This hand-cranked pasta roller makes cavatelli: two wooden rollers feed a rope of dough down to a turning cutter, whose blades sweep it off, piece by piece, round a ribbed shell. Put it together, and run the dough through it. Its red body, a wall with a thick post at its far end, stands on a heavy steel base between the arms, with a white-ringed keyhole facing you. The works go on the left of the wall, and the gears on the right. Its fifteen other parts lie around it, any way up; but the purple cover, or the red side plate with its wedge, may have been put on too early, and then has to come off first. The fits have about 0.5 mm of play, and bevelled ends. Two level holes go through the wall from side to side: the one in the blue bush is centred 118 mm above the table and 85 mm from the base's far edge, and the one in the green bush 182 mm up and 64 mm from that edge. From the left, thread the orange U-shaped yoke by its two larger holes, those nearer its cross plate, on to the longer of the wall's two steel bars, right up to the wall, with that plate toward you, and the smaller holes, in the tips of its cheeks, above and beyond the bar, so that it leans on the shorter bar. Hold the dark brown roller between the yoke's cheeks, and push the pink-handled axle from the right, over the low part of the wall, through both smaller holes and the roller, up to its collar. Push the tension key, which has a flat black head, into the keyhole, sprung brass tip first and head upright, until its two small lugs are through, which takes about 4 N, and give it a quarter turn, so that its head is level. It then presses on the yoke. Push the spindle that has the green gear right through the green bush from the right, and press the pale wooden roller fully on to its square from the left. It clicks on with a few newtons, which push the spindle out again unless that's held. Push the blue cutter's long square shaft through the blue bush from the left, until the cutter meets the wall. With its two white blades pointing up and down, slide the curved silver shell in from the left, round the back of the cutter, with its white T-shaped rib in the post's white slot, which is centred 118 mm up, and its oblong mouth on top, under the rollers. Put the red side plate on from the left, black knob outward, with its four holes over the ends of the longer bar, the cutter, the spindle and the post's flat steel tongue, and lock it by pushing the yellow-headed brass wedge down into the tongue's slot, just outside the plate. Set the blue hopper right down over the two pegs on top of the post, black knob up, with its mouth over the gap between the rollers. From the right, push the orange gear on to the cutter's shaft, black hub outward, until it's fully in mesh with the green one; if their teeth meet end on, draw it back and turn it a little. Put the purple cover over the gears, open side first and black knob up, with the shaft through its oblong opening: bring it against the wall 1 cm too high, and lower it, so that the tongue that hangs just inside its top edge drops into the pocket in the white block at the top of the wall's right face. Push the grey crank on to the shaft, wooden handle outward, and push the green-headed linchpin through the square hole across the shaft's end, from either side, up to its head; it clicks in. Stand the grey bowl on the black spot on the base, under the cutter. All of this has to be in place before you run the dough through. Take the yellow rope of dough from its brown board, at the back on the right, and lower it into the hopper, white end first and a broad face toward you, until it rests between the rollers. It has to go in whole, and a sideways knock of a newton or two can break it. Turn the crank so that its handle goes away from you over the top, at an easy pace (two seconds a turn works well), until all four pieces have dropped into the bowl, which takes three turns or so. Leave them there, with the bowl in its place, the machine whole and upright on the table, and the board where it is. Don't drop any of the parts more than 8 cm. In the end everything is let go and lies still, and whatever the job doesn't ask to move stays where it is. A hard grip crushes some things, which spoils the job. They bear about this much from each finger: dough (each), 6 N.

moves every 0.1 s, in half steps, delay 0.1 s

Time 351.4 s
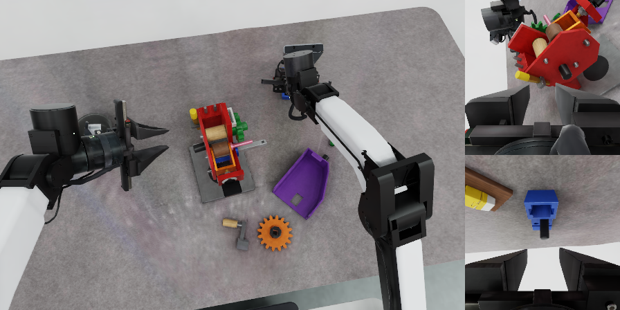C568 R538675382505566575400499507038 L466636315575549544490575434030

L481506475526508537500
L479506474526508537500
L479506474525510539500
L476506473525510539500
L475506471522510538500
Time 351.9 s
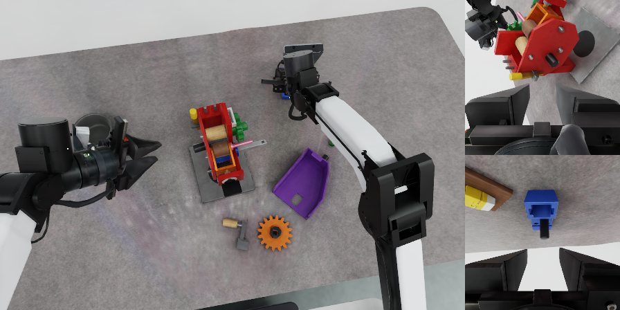C568 R538675382505566575400499507038 L462636307563560549462580453030

L473506472521512539500
L473506472521512541500
L471510471519512542500
L469508472519512540500
L469510472517512541500
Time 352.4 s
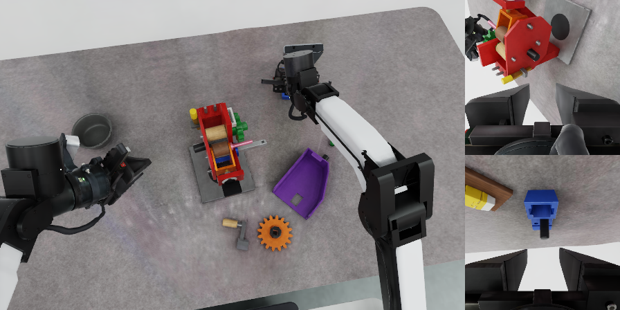C568 R538675382505566575400499507038 L457637300551567553438572468030

L468510470515512541500
L466508471515514541500
L464508471513514542500
L463510472513514542500
L463510472511514543500
